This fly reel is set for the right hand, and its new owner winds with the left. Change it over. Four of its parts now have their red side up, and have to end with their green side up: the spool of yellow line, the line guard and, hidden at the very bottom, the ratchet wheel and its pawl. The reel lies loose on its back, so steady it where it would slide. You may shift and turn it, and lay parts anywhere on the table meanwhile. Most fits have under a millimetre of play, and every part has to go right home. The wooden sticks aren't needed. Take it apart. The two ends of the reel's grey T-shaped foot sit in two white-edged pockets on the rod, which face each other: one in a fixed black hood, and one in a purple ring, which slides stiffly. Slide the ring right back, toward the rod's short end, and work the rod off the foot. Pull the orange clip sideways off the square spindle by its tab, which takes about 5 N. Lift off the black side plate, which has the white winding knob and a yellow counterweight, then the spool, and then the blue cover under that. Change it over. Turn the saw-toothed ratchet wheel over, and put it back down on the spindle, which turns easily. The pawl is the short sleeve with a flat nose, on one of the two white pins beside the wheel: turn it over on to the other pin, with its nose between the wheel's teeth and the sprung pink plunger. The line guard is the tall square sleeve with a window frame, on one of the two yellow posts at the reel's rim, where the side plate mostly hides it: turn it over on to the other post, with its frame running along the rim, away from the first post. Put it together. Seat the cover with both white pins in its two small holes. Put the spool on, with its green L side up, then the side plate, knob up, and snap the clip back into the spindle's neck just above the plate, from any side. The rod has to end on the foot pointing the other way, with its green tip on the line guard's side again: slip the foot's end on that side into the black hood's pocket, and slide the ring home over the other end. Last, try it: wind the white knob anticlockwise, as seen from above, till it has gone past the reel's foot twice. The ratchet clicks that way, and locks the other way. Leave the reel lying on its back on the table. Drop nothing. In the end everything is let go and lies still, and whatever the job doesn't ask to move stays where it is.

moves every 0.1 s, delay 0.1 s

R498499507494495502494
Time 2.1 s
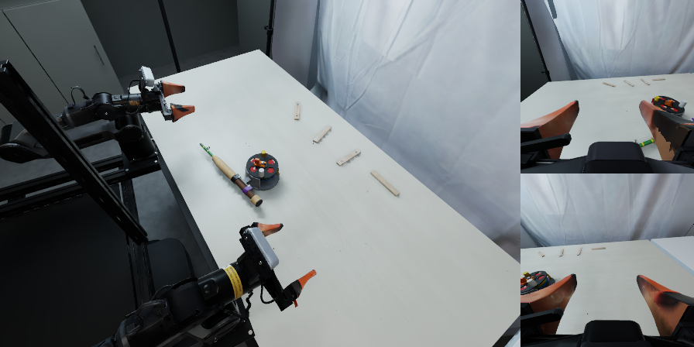C552 R523629301581529551550509414099 L447626422589517542542502409100

R496498514488489504494
R495496520484485504489
R495495522483484504492
R496497522482483504489
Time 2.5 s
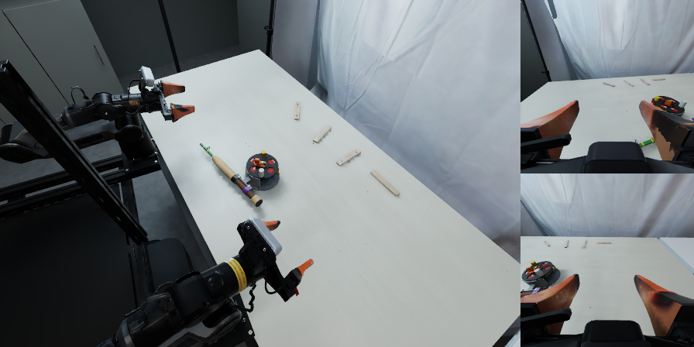C552 R521629306574538556559503420089 L447626422589517542542502409100

R496498523482483504492
R496499524483482503489
R496500524483481502492
R496501525484481502490
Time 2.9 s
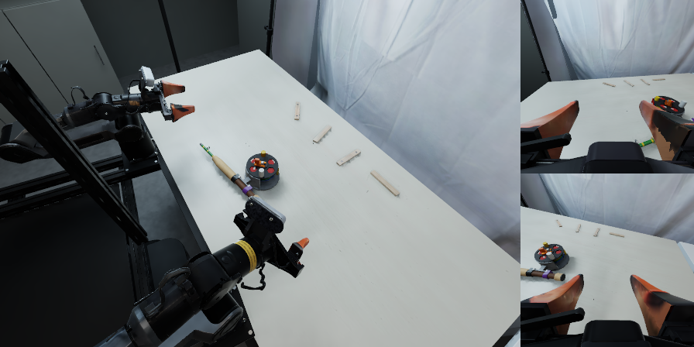C552 R519629314560553560574492433074 L447626422589517542542502409100

R495501527485480503493
R494503529486479503490
R493505530486479503492
R492506530487479503489
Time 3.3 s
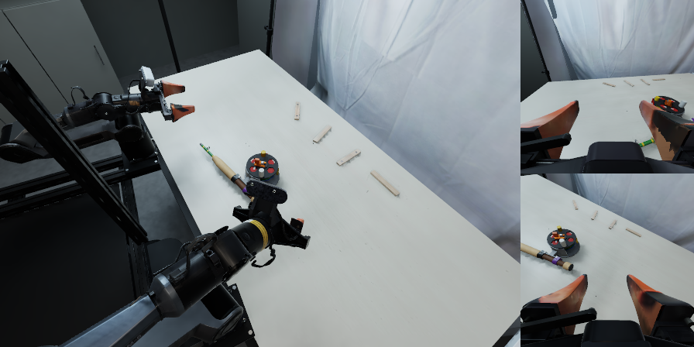C552 R518630322545565562587484454061 L447626422589517542542502409100

R492507530487479503492
R491509530488478503490
R489511531488478503493
R487513532489478503491
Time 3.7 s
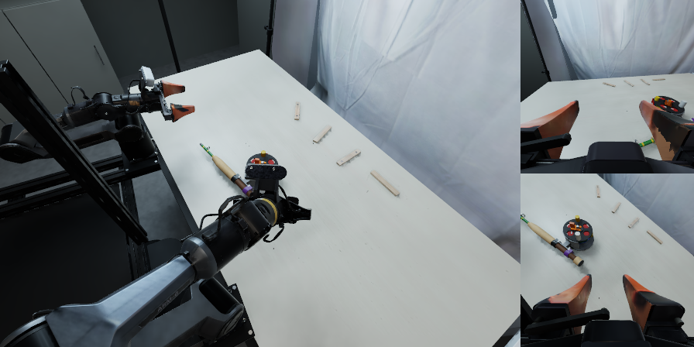C552 R515632332528575560596482478048 L447626422589517542542502409100

R487514532489478503494
R486516531490477503495
R484518531490477503500
R482521530491477503500
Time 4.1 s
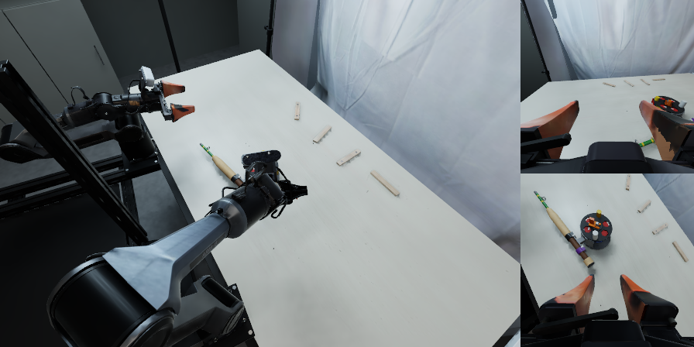C552 R511638342510583554599484505039 L447626422589517542542502409100

R481521530491477503500
R479523529492476503500
R478525529492476504500
R477526526493478504500
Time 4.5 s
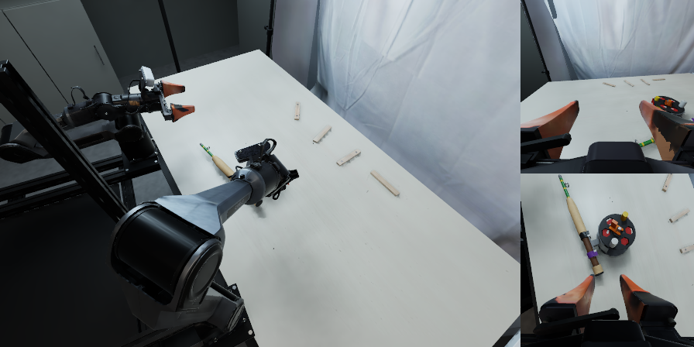C552 R505646352495589546594489532039 L447626422589517542542502409100

R478524522494480504500
R481520517495484504500
R487512511497490503500
R489510508498491503500
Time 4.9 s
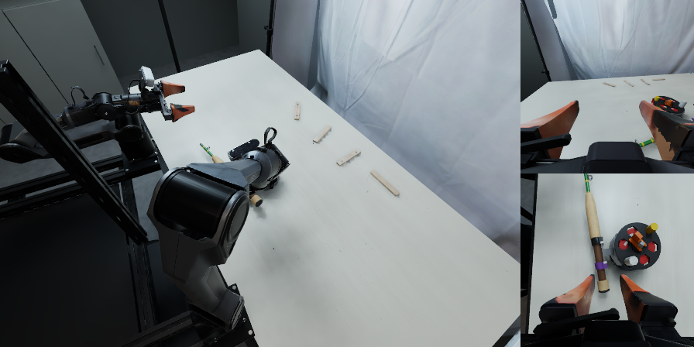C552 R499653359483591538586494551039 L447626422589517542542502409100

R489509507498492503500
R489510507498492503500
R490509507498493502500
R491507506498494502500
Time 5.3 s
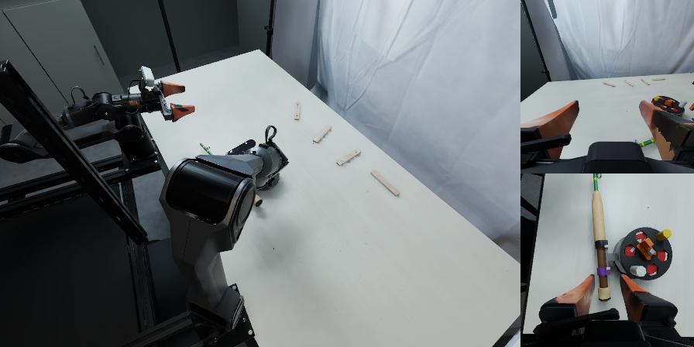C552 R497656361479591535582497558039 L447626422589517542542502409100

R492506505498494502500
R492506505498494502500
R492507504498494502500
R493506504499496502500
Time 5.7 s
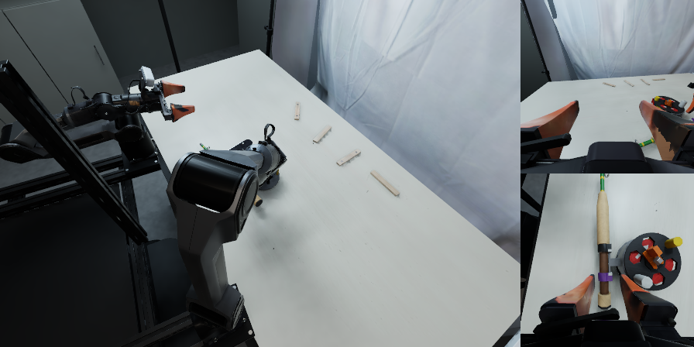C552 R495659363476592532578498562039 L447626422589517542542502409100

R495504502499497502500
R496501502
R497500501
R497500501
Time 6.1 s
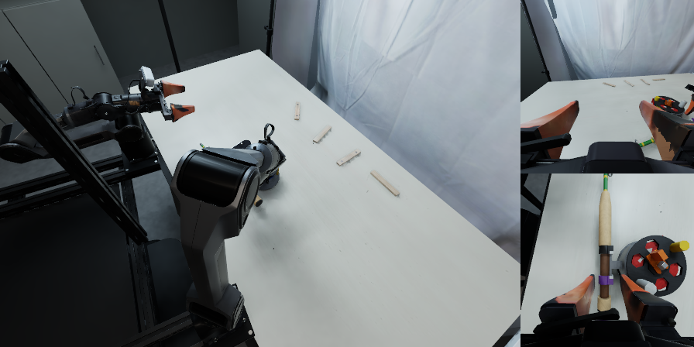C552 R494660363475592532577499564039 L447626422589517542542502409100

R497501500
R497501500
R497501500
hold
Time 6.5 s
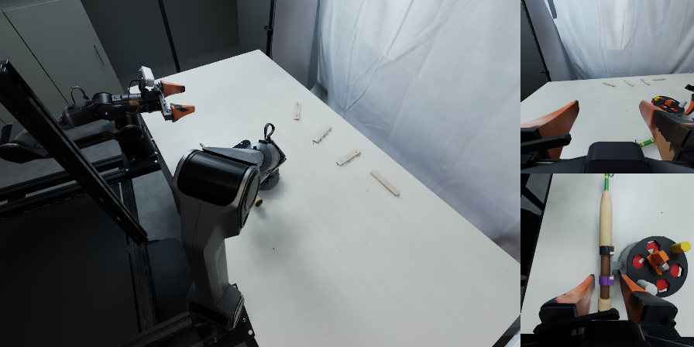C552 R493660363474592531576500565039 L447626422589517542542502409100

hold
hold
hold
R499505499
R498509498
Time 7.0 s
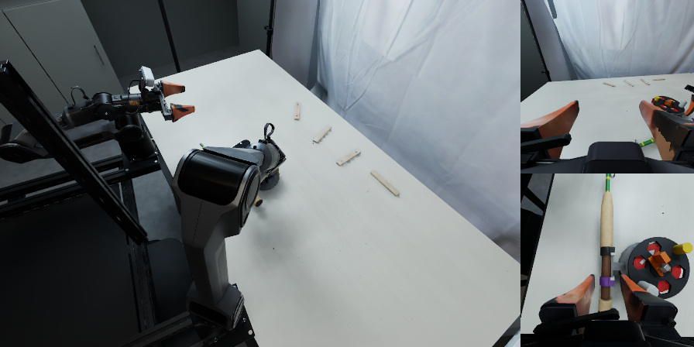C552 R493660363473591531576500565039 L447626422589517542542502409100

R498511498500501500500
R499512497
R501512498
R502512498
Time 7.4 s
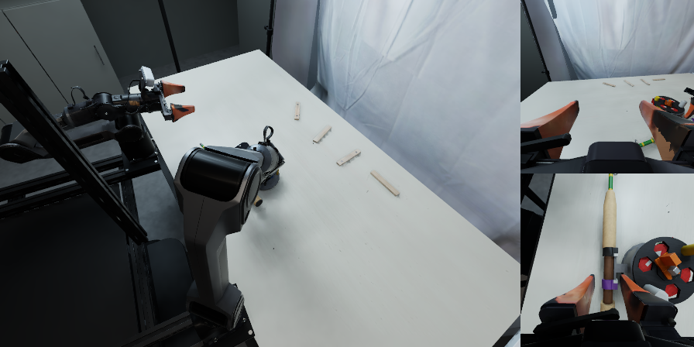C552 R492662363472591530576501565039 L447626422589517542542502409100

R502512498
R502511498
R502508498
R502505498
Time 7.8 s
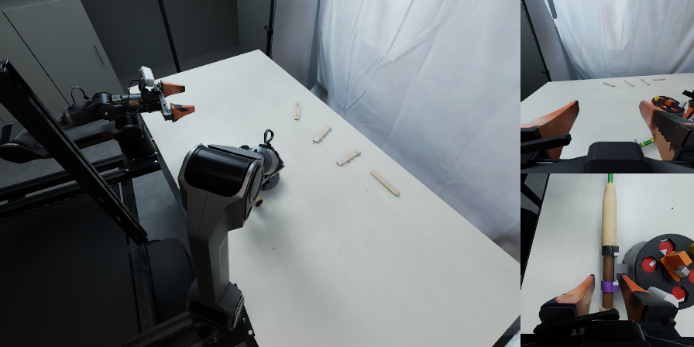C552 R492665363472591531576501565039 L447626422589517542542502409100

R502504498
R501504498
R501504498
R502504497
R502503498
R501503498
R502498498
R502491499
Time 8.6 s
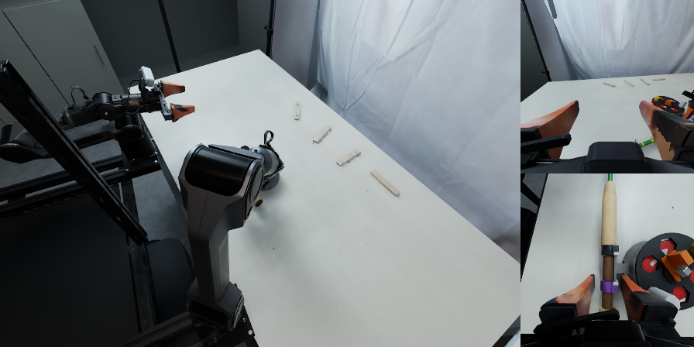C552 R492666363473591531576501565038 L447626422589517542542502409100

R501485500
R501480500
R500477501
R500477500
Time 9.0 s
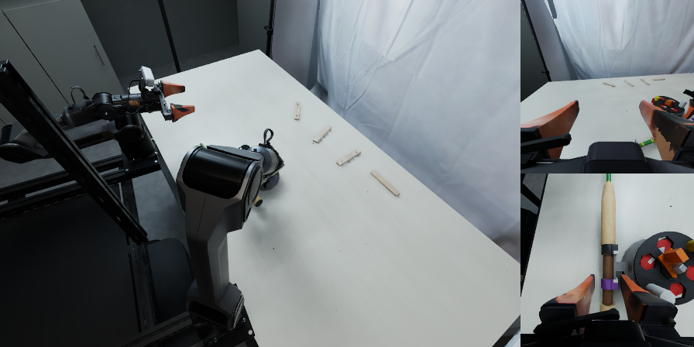C552 R492664363473592530577501564038 L447626422589517542542502409100

R500482500
R501487500
R501490501
R501491501
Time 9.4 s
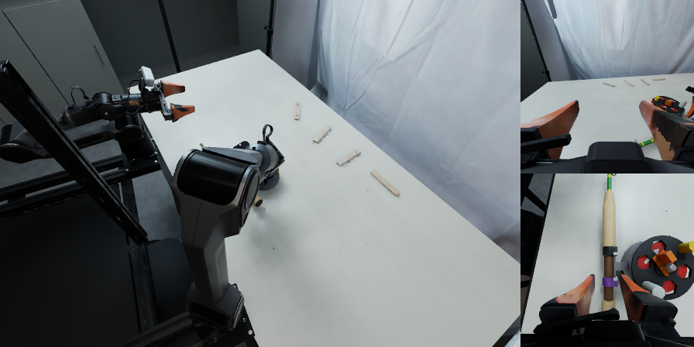C552 R492661362473592530577502564038 L447626422589517542542502409100

R501491502
R502491502
R501493501
R501496500
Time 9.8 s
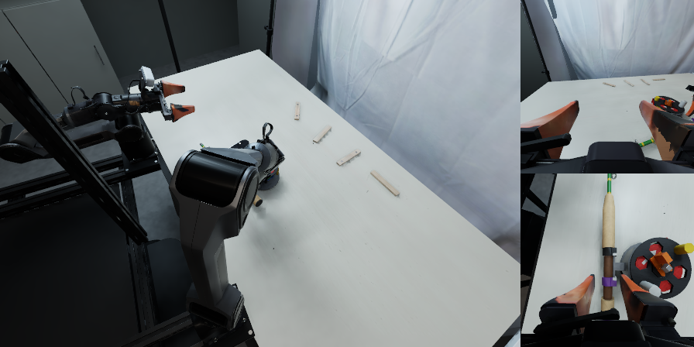C552 R492659363473591530576501565038 L447626422589517542542502409100

hold
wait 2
R502506500
R502511500
R503514500
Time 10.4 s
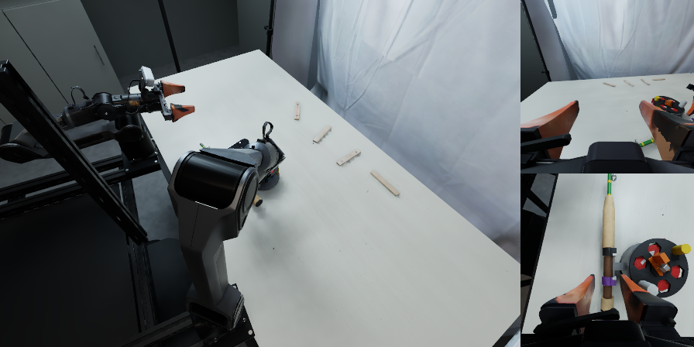C552 R492658363473591531576500565038 L447626422589517542542502409100

R501517499
R501518499
R500517499
R500517498
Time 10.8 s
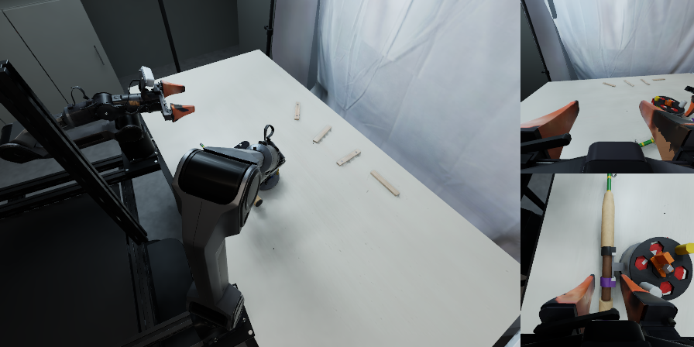C552 R493661363473591531576500565038 L447626422589517542542502409100

R500517498
R500516498
R500513498
R500510497
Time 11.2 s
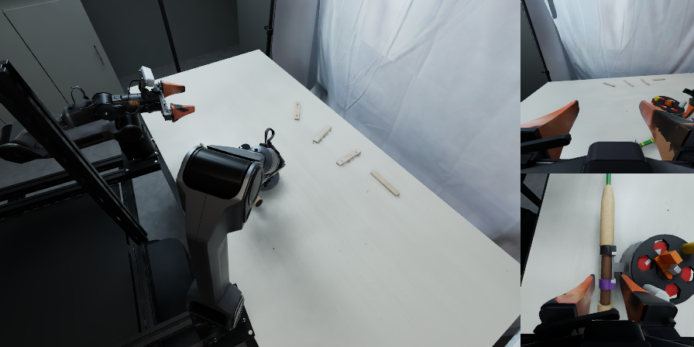C552 R493664363473591531576500565038 L447626422589517542542502409100

R499509497
R499508497
R500508497
R499508497
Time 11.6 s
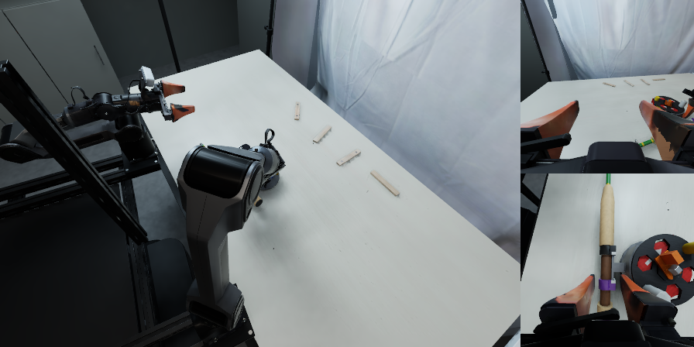C552 R493664363473591531576500565038 L447626422589517542542502409100

R499507497
R500504498
hold
hold
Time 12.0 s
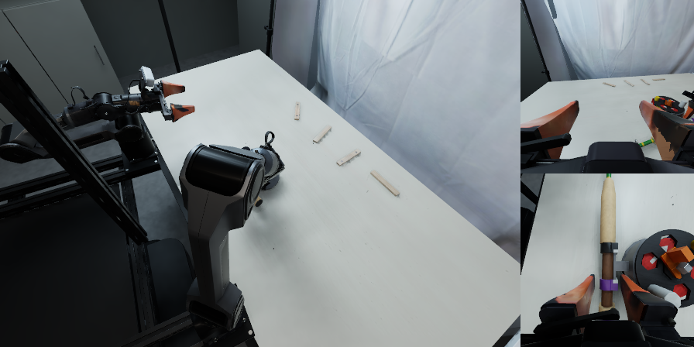C552 R493666363473591530576501565038 L447626422589517542542502409100

hold
R500500500500501500462
R500500500500501500462
R500500500500500500473
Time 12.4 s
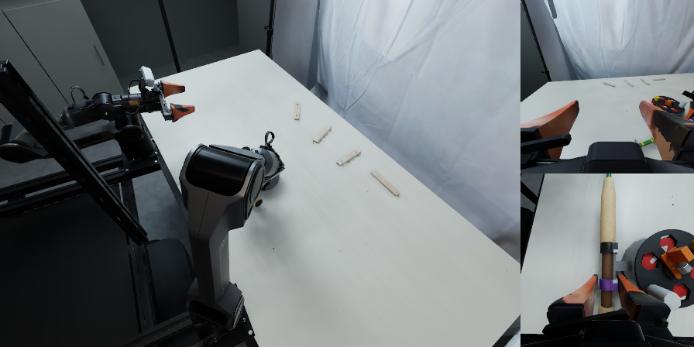C552 R493666363473591531576501565028 L447626422589517542542502409100

R500500500500500500473
R500500500500500500473
R495500504500508500490
R489500507500517500490
R487499511500524500490
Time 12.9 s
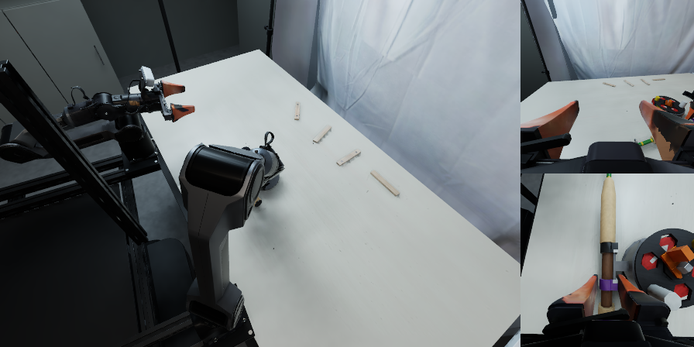C552 R492666363473591531577501564028 L447626422589517542542502409100

R486499513501526500490
R486499513501525500490
R485499512501524499490
R485499512500524499490
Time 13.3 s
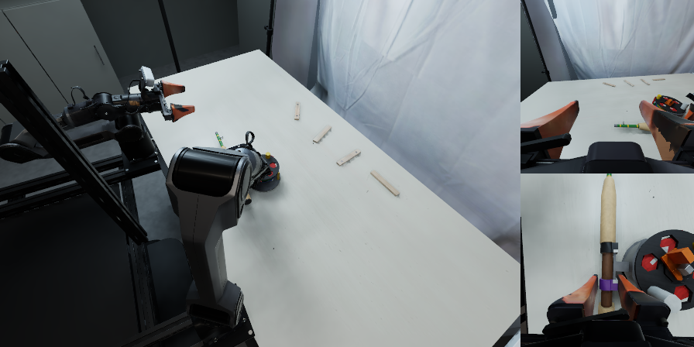C552 R488666367484591538593501536028 L447626422589517542542502409100

R485499513500524500490
R486498514500523500490
R487498515500522500490
R488499517500523500490 L502502501496499507486
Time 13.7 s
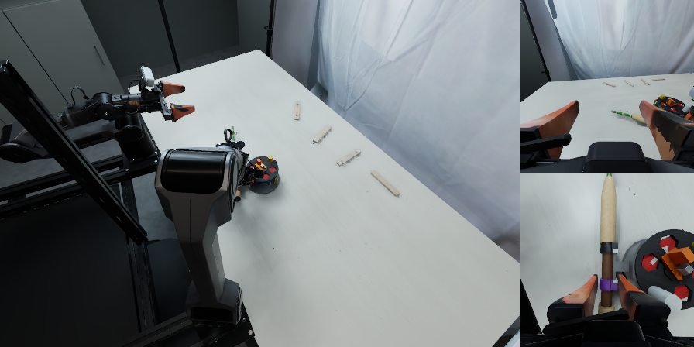C552 R484666370496592540600501507028 L447626422589517542542502409100

R490499518501523499490 L505504503492499514486
R494499519501524499490 L507505504489498519480
R497499518500523499490 L509505504488498520486
R498499519500523499490 L510507505487498520480
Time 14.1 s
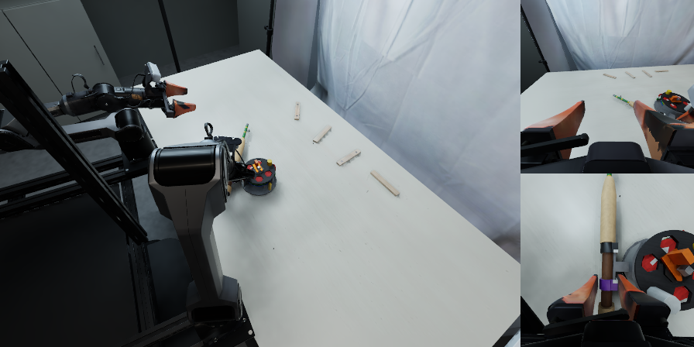C552 R480666375507592539598502479028 L448627423585534541543501410076

R500499518500524498490 L511509505487498520485
R502499517500524498490 L512511506487497520479
R504499516500525498490 L513512506487497521485
R506499515500525498490 L513514507488496521485
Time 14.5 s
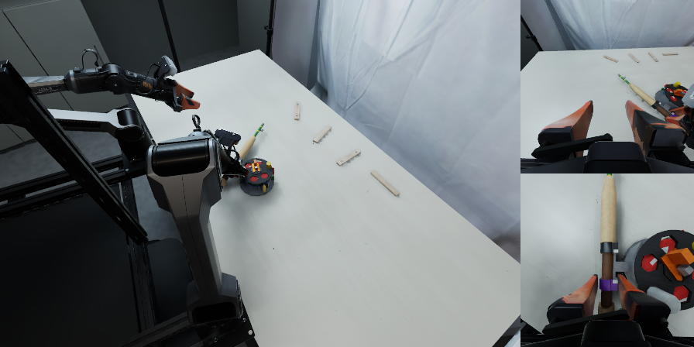C552 R479666381517592536589501454028 L451630425573559536546498411049

R507499514500525498490 L513516507489497521491
R508499513499523498490 L513517506490497520495
R508499511499521498490 L512516505491497518500
R507499509499517498490 L509514504492497515500
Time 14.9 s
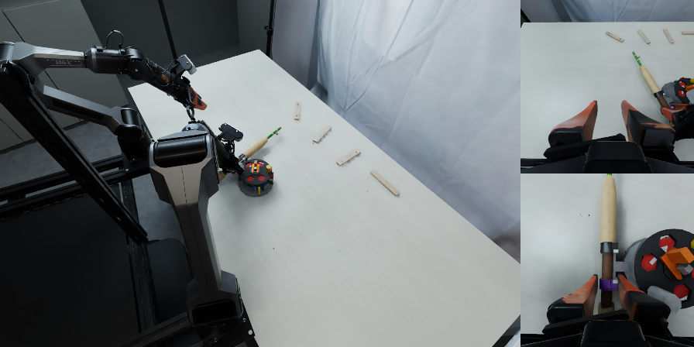C552 R481666385527592529573501431028 L455635428555578530550498413037

R506499507500514499490 L507512504494498512500
R504499505500511499490 L506510503496499510500
R503499505500509499490 L505509503496499508500
R503499504500509499490 L505508502496498508500
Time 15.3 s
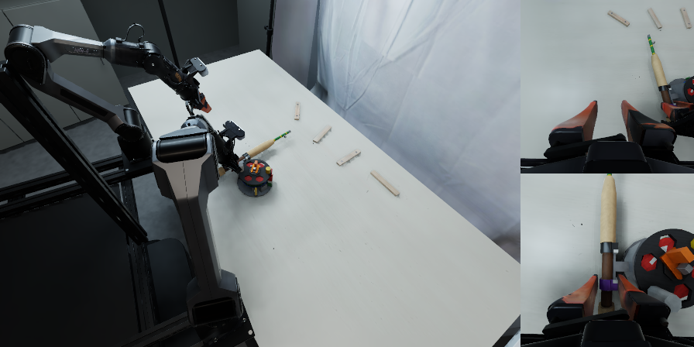C552 R482666388531592525562501421028 L458639429544586525552499414037

R503499504500508499490 L504508502497499508500
R503499504500508499490 L504508502497498507500
R502499503499506499490 L503507501498499506500
R502499502499504499490 L502503501499500503500
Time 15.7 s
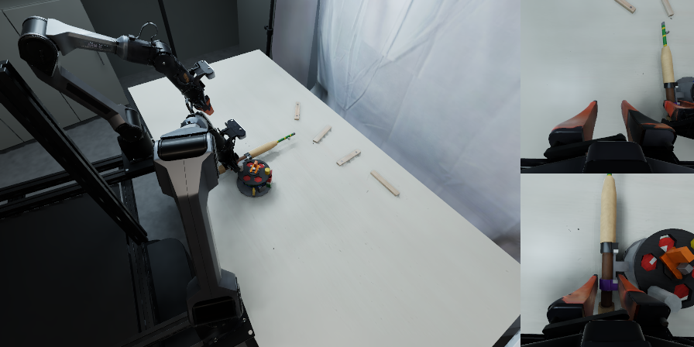C552 R483666389533592522555500417028 L459642429535591522553499415037

R501499501
hold
hold
hold
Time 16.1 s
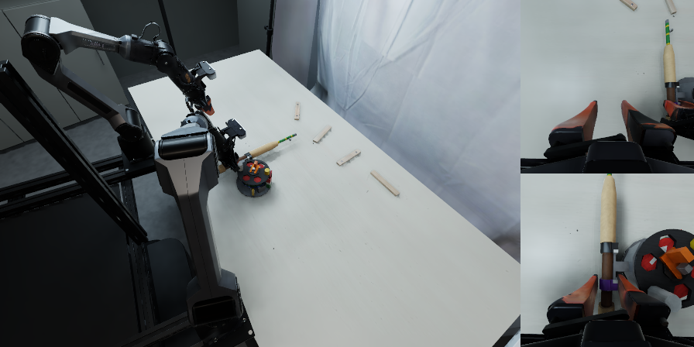C552 R483666389534592521553500415028 L459643430534591521554500416037

hold
hold
hold
hold
